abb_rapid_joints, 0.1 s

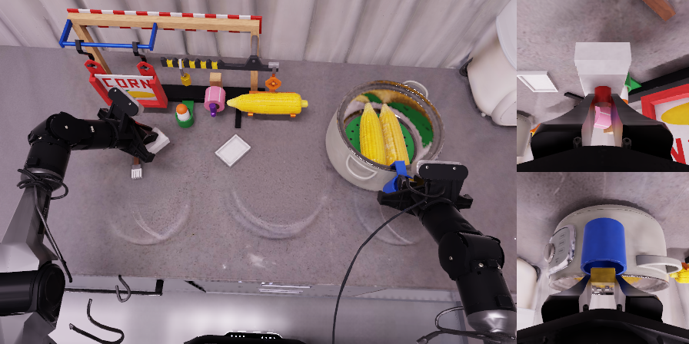R joints -3 79 -59 7 25 -7, 400 -311 159, 76 -2 -65, 1 100 -1, 25. L joints 6 119 -105 -34 58 60, 521 248 105, 48 -42 -77, 67 74 1, 15. Camera 139 0 772, 40 -1 -91, 3 -100 2
T_ROB_R: MoveAbsJ [-2.8,79.3,-59.2,6.5,25.4,-7.3], vmax, fine, tool0;
T_ROB_R: g_MoveTo 25.2;
T_ROB_L: MoveAbsJ [5.7,118.8,-105.4,-33.5,58.4,59.5], vmax, fine, tool0;
T_ROB_L: g_MoveTo 14.8;

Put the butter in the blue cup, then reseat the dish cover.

T_ROB_R: MoveAbsJ [-2.9,79.7,-58.7,7.9,24.6,-8.3], vmax, fine, tool0;
T_ROB_R: g_MoveTo 20.2;
T_ROB_L: g_MoveTo 0.0;
